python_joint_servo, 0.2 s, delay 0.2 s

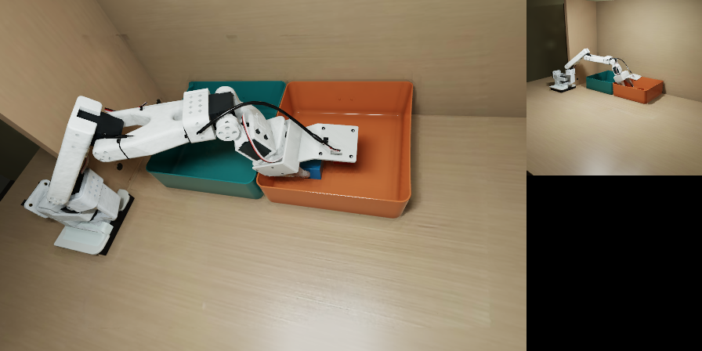R joints -22 51 -42 55 68, 314 133 33, 43 14 -89, 0 -99 -16, 50. Camera 403 -98 396, -33 46 -82, 94 25 -24
arm.servo_j([-0.390, 0.885, -0.741, 0.963, 1.187])
arm.gripper.move(0.050)

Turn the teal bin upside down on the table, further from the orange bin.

arm.servo_j([-0.384, 0.780, -0.704, 1.015, 1.182])
